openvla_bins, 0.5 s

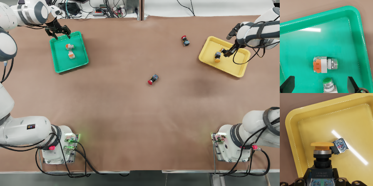R 603 -272 962, -7 27 96, 67 -70 25, 35. L -561 -401 1034, 1 34 94, 99 -10 3, 85. Camera 934, -1 -34 -94

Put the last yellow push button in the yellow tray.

168 137 165 127 131 127 0 128 128 128 128 128 128 255
